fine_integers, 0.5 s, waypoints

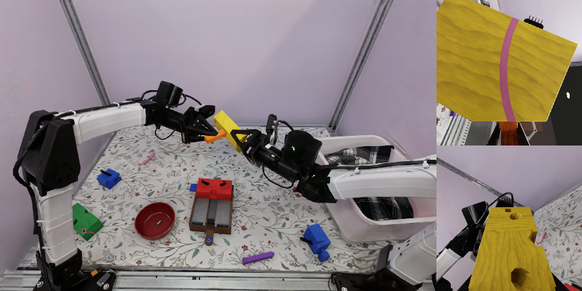R 304 -38 277, 68 73 3, 39 -32 -86, 60. L 306 35 287, -39 -91 -11, -16 -5 99, 16. Camera -172 9 649, 77 2 -64, 2 -100 -1
30359,-3759,27729,-16193,1795,-9976,5988,30593,3494,28712,16290,-4458,-2057,1551

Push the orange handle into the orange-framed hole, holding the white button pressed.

28359,-2391,29368,-15702,1083,-9595,1915,32623,2985,26176,17144,-3868,-1568,0
